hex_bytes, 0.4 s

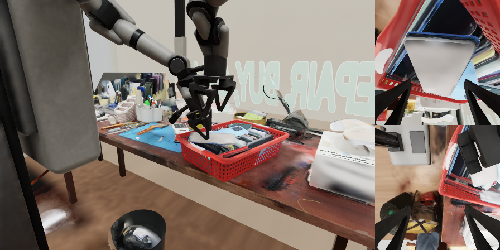R 67 125 523, -2 100 -1, 58 2 82, 89. L 71 236 661, 40 91 -8, 20 0 98, 84. Camera 349, 0 30 95, 100 0 0

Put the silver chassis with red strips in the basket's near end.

80080080080080080003475575E5AD8097FC7FD016
